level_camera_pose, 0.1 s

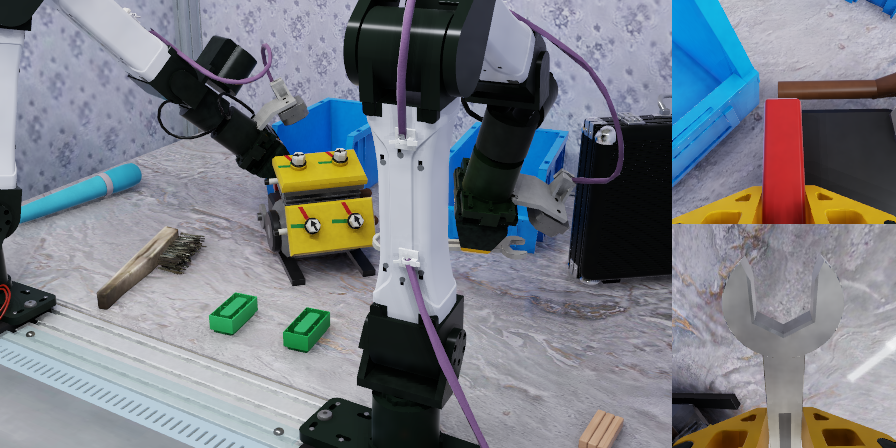R 158 415 926, -14 94 32, -6 32 -95, 14. L -73 427 1214, 73 65 20, 26 0 -97, 16. Camera 513, 0 39 92, 100 1 0
R540604481486594532494532405014 L482607554573565520526500403016

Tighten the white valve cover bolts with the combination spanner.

R545614472487599508459502409000 L482607554573565520526500404000
